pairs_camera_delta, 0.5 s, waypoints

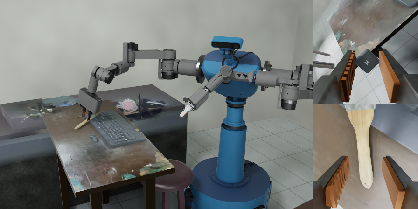R -392 67 1940, -28 82 50, 79 50 -37, 31. L 122 49 1642, -71 71 -6, 12 20 97, 22. Base. Camera 784, 0 -94 -34

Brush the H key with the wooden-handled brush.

R: position x=-5 y=+7 z=+0 rotation rx=+0.1 ry=+0.0 rz=+0.1 grip=-2 | L: position x=+0 y=+0 z=+0 rotation rx=+0.1 ry=-0.1 rz=-0.1 grip=-4 | base forward=+0 left=+0 turn_left=+0.0
